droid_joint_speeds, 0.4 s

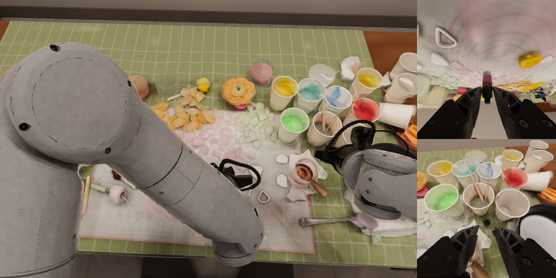R joints -130 28 99 -130 134 -7 -45, 403 -299 97, 58 -12 -81, -20 -98 1, 32. L joints 154 96 -135 -121 5 54 -56, 357 10 86, 65 14 -74, -20 98 0, 20. Camera 119 14 748, 44 1 -90, 3 -100 0

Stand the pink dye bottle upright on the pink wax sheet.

[0.00, 0.00, 0.00, 0.00, 0.00, 0.00, 0.00, 0.59, 0.16, 0.06, 0.10, 0.10, 0.04, 0.06, 0.06, 0.83]
